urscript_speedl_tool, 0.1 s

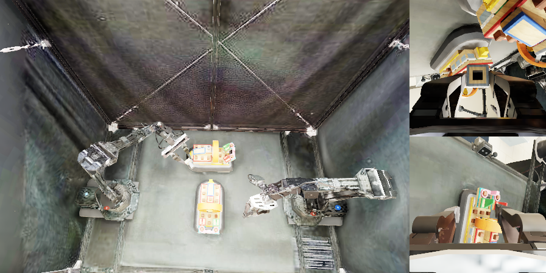R 181 995 129, -55 75 -37, -77 -63 -13, 52. L -89 1066 395, 61 60 -52, 78 -30 55, 31. Camera 1228, 0 90 44, 100 0 0

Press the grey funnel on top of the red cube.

speedl(in_tool([-0.025, 0.131, 0.039, -0.51, -0.05, -0.10]), a=5) # right
rq_move(0) # right
speedl(in_tool([-0.142, 0.001, 0.037, -0.40, -0.22, -0.24]), a=5) # left
rq_move(255) # left
